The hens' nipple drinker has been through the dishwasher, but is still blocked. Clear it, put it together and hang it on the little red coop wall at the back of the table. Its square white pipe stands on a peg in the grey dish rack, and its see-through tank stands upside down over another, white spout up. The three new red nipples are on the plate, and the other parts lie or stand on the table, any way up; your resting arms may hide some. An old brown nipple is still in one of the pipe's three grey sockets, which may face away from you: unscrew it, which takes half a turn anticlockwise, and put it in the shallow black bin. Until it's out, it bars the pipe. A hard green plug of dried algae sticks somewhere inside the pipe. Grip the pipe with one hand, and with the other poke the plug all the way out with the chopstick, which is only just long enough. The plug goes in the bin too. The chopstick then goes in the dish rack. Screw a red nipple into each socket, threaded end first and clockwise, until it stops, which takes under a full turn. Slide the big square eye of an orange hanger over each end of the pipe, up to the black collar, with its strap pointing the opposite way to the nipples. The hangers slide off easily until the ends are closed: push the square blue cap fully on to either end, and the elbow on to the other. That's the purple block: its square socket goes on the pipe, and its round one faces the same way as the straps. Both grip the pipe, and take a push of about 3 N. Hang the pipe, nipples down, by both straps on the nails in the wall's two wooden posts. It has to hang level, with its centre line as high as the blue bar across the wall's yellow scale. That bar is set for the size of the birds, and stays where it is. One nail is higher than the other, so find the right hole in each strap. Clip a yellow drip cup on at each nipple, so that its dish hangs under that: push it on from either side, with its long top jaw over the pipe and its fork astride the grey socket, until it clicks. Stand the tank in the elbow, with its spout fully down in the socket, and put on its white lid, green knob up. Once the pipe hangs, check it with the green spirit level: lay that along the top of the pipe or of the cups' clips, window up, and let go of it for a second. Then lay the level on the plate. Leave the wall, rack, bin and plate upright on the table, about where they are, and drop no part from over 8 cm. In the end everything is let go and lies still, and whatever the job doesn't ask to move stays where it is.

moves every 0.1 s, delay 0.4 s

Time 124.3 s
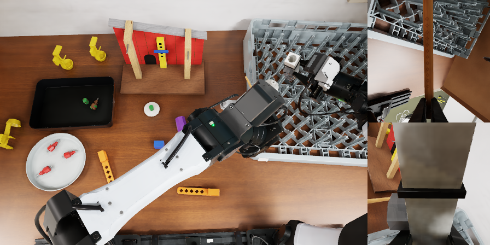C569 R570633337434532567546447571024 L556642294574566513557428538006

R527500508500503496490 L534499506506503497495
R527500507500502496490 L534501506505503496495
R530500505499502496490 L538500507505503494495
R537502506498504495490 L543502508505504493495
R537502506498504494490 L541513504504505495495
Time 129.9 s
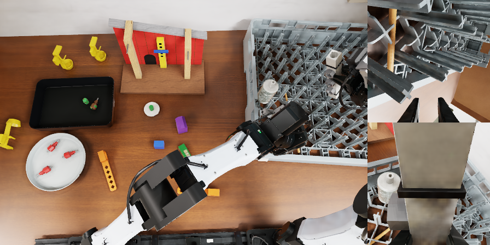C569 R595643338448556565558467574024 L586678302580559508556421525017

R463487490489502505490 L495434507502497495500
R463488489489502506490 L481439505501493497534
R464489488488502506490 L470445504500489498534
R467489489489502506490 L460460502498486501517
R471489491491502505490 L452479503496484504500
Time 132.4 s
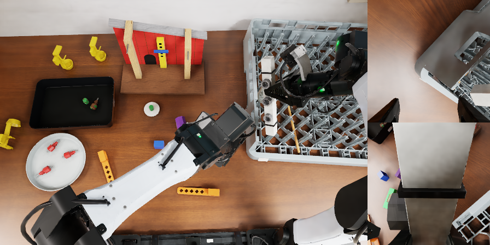C569 R553645326432569524561535571024 L529668295546585527550450571051

R471504487491500508490 L449502500496483506500
R476504488492500507490 L461499501498486504500
R476505487491500507490 L461500501498486504500
R475506487491500507490 L457502499497486505500
R472510486489499508490 L449504498495484507500
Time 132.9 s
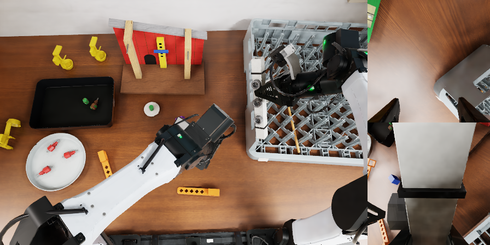C569 R546646325429568519560544567024 L513670294534590528542459581051

R477507487491499507490 L461501500497487505500
R477508488491499507490 L462501500498487504500
R475511488490500507490 L457502498497486505500
R472514486487499508490 L450503496496484507500
R477512486488499507490 L461501498498487505500
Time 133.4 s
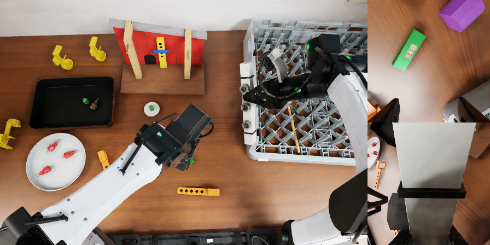C569 R539648322426566514558553562024 L499671294523593527532466589051

R477512487488500507490 L462502498498487505500
R475514488488500507490 L457504496497486506500
R472516485487500507490 L450505495496484508500
R477513486488499507490 L461502496498487506500
R478513485487499507490 L461502496498487506500
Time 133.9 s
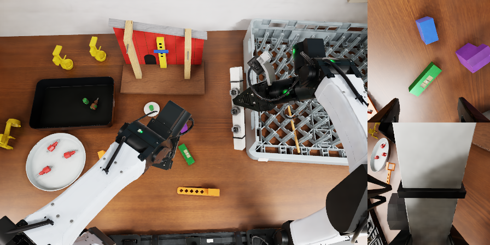C569 R534651321423563509556561557024 L486673293514596526521472594051

R476514486487499507490 L457503495497486506500
R473516485486499507490 L450505494496485508500
R478513485488499506490 L462503495497489506500
R478512485487500507490 L462503494497489507500
R477513485487500507490 L458504493496488507500
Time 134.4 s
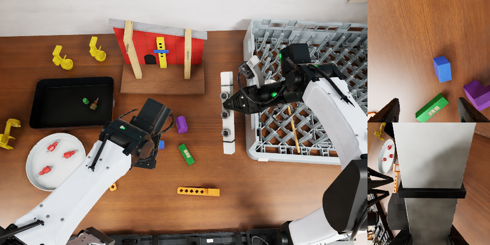C569 R527655319420560504553568550024 L470675292502598521508479597051

R473515483485499508490 L450505491495486509500
R478513483486499506490 L462504492496490507500
R479513483486499506490 L462505492496490508500
R478513484487499507490 L458506491495489508500
R475515483485499507490 L450508490493487509500
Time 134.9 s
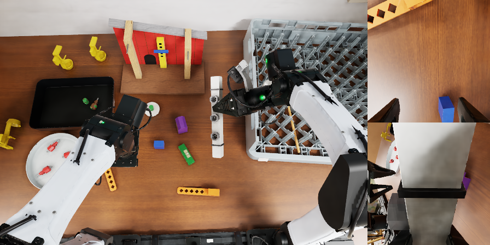C569 R520659318417555499549576543024 L455677291492598515492484598051

R479513482486499506490 L462507490493491508500
R479512482486499506490 L462508490493491508500
R478512482486499506490 L459508490493489508500
R475515481484499507490 L451509490492487509500
R481513481485498505490 L463506492493491507500
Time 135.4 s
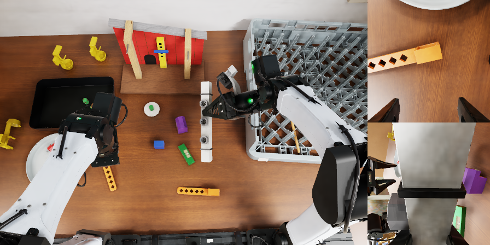C569 R513663316414550493545582534024 L441679290482598509479487597051

R482512480484499505490 L463504493494491508500
R480512481486499506490 L459503495495490508500
R477514480485498506490 L451503496495487509500
R482513479484498504490 L462500499497490508500
R483513480484498504490 L462499499497491508500
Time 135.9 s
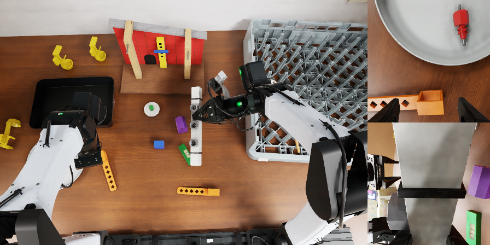C569 R507667315411545490541587526024 L427682287475597499467493594051

R484510481487498505490 L462499500497491508500
R483511480487498505490 L459500500497490508500
R485512479486498504490 L464500500497491508500
R489510481487498502490 L474498500498494507500
R491508482489498502490 L477498500498495506500
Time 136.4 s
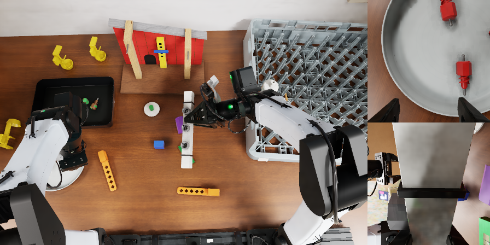C569 R500670313409539487536591519024 L413684284469594487454497589051

R492507483491497502490 L478497500499495505500
R492508483491497502490 L478498501499494505500
R492508483492497502490 L480498501499495505500
R493507483493497502490 L482498501499495505500
R493507482493497502490 L482497500500495505500
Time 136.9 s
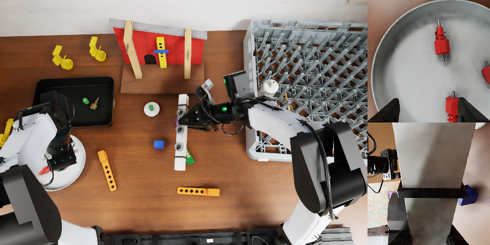C569 R497672312408535485534593511024 L405686284465592481447498585051

R493507483493497502490 L483497500500495505500
R494508483493497502490 L483497500500495504500
R495507483494497501490 L486497500500496504500
R496507483494497501490 L489497500500497503500
R496506484495497501490 L491497501500497503500
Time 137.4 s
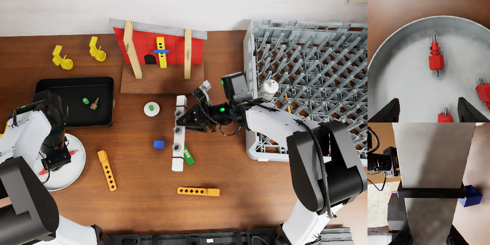C569 R495673312407534484533594508024 L401686283464591478444498583051

R496506484495497501490 L491497501501497503500
R496506484496496501490 L491497501501497503500
R497504488497497501490 L492497500501497503500
R499501493 L493497500500498502500
R500501496 L496498500
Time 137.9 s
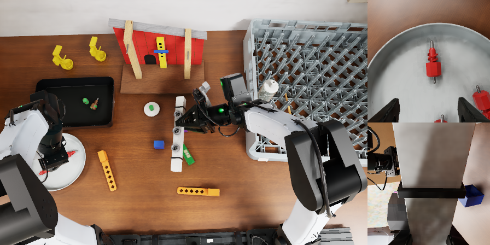C569 R495673311407533483532594506024 L399686283463590477443498582051

L498499500
hold
hold
hold
L499507496
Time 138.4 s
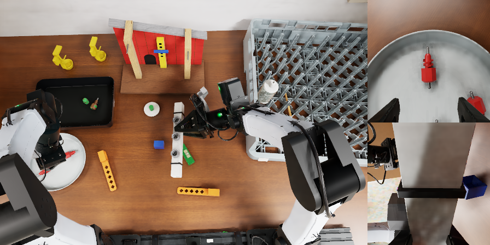C569 R494675307407531480531595504024 L397685284462589477442496581051

L497513492499499499500
L496520486498499499500
L498525481495499498500
L501521482495500497500
L501518485495501497500
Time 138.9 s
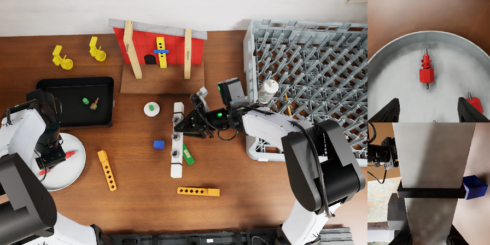C569 R494675307407531480531595504024 L396686285461590479441493580051

L500516488496502498500
L500516489496502498500
L501515488495502497500
L502511489495502497500
L502511490496503498500
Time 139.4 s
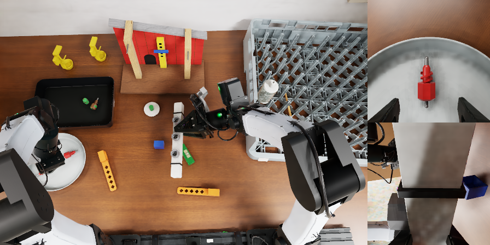C569 R494675307407531480531595504024 L393692282461589478438493578051

L501511492497503498500
L501512491496502498500
L502511490495502497500
L503508490496502497500
L504506492497502498500
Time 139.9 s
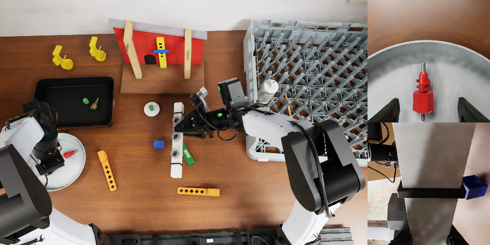C569 R494675307407531480531595504024 L392695282461589478438493578051

L504505493497502498500
L505505493497502498500
L505505492497502498500
L505504493497502498500
L503502496
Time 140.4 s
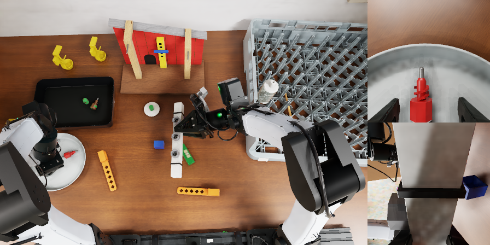C569 R494675307407531480531595504024 L391697281462589476438494578051

L502501499
hold
hold
hold
hold
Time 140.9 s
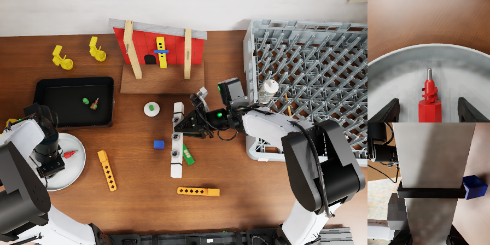C569 R494675307407531480531595504024 L392698279463589475439497579051

L501500501500500500460
L501500501500500500460
L500500501501500500477
L500500501501500500491
L500500500500500500491
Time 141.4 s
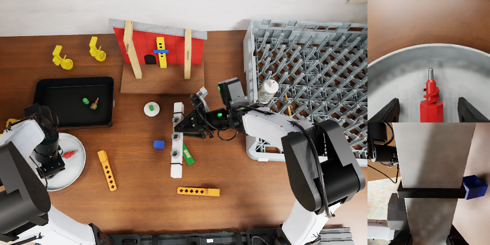C569 R494675307407531480531595504024 L392698279463589474439498580031

L501500500500500500491
R500498501 L504489502501501498490
R500497502 L508478504502501497490
R500497502 L517470509504502492490
R500497502 L521462520510503490490
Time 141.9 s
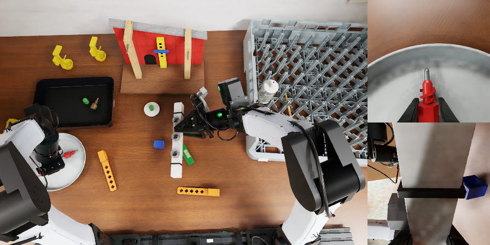C569 R494675307407531480531595504024 L392698279463589474439498580018

R500497502 L529464528514504485490
R500497502 L536470528514505481490
R499496503 L529479523512504484490
R499496503 L532480523512504483490
R499496503 L536478523512505481490
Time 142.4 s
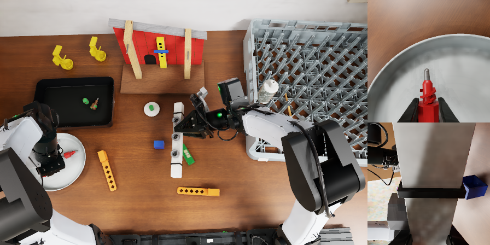C569 R494675307407531480531595504024 L399690279473593474441506581018

R499496503 L530478522511504485490
R499497503 L532477524512504483490
R500498502 L537476523512504481490
L531478521512504484490
L534476522513504483490
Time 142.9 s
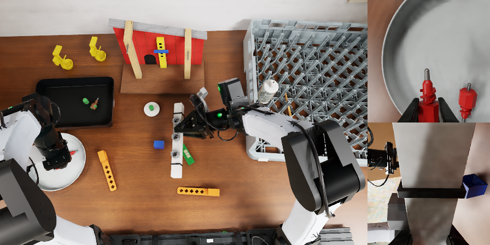C569 R494674307407531480531595503024 L411686284494598482448512584017

L538474522512505480490
L532476520511504484490
L535475522512504482490
L539474521512504479490
L533475520511504483490
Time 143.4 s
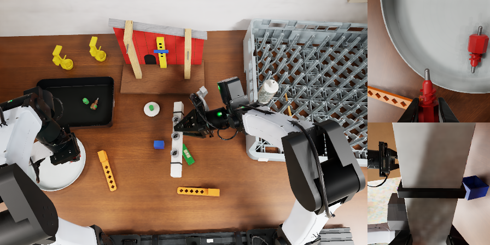C569 R494674308407531480531595504024 L423682288515598488454517587017

L536474520512504481490
L540473520512504479490
L534476518510503482490
L537474519511504480490
L540473520511504478490
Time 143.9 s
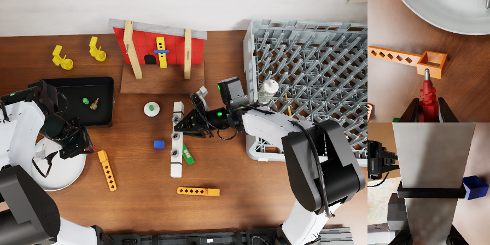C569 R494674308407531480531595504024 L434678292534594495462519591017

L534476517509504481490
L537475518509504480490
L540475519509504477490
L535479516508503481490
L537477517508503479490
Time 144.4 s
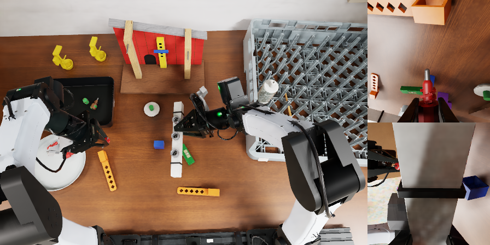C569 R494674308407531480531595504024 L447672297554584501471518594017

L540475519509504477490
L534477518509503480490
L536475519509503478490
L539472520510503476490
L533476518508503480490
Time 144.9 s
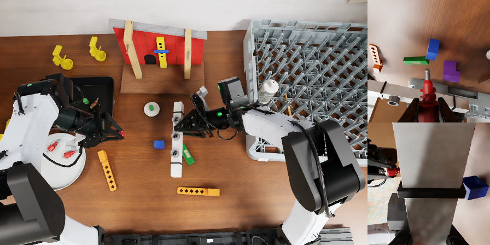C569 R494674308407531480531595504024 L459668300571571501480518596017

L535473517508503478490
L538471519510504476490
L533473517508503479490
L532473515507503479490
L529474516507502480490
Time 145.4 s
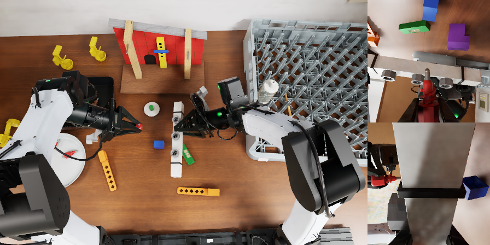C569 R494674308407531480531595504024 L471664304584554502489515598017

L530474515507502480490
L522477511504501484490
L519481508501501485490
L517487507500501487490
L517490506500501488490
